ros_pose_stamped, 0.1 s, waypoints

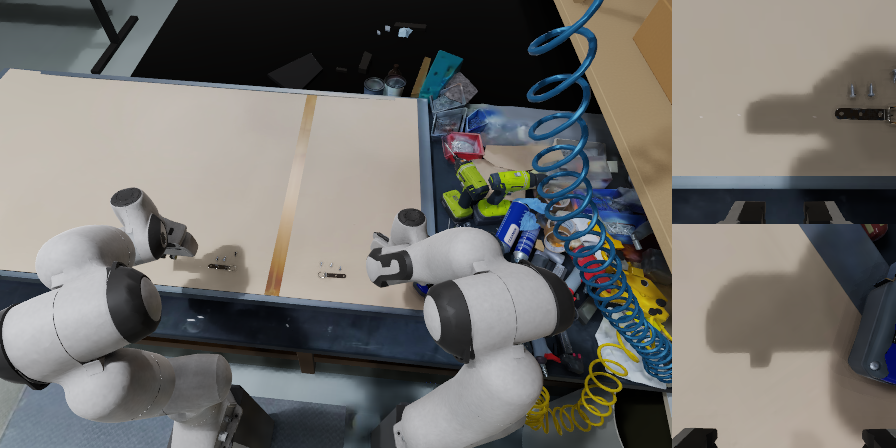R 427 -204 82, -2 -3 -100, -57 -82 4, 70. L 371 483 153, 0 0 -100, -1 -100 0, 19. Camera -127 -40 1154, 55 3 -83, 9 -100 2
right_pose: {position: {x: 0.4275, y: -0.2036, z: 0.0823}, orientation: {x: 0.954, y: -0.300, z: -0.007, w: 0.019}}
right_gripper: {position: 0.0701}
left_pose: {position: {x: 0.3713, y: 0.4831, z: 0.1529}, orientation: {x: -1.000, y: 0.003, z: 0.001, w: 0.000}}
left_gripper: {position: 0.0188}

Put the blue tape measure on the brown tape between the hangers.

right_pose: {position: {x: 0.3990, y: -0.2765, z: 0.0873}, orientation: {x: 0.901, y: -0.433, z: -0.001, w: 0.002}}
right_gripper: {position: 0.0780}
left_pose: {position: {x: 0.3719, y: 0.4831, z: 0.1534}, orientation: {x: -1.000, y: 0.000, z: 0.002, w: -0.001}}
left_gripper: {position: 0.0200}
